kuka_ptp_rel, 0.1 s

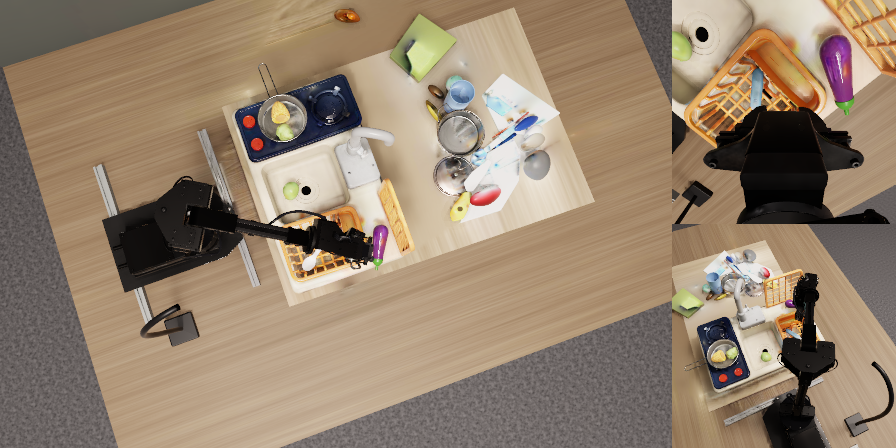R joints -29 9 9 5 77 -75, 278 -141 160, -2 9 -100, 71 -70 -8, 33. Camera 222 -209 1243, 5 11 -99, 95 -32 1

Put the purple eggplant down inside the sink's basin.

PTP_REL {A1 -0.19, A2 1.50, A3 -2.25, A4 0.11, A5 1.02, A6 -0.48}
GRIP(39.3)
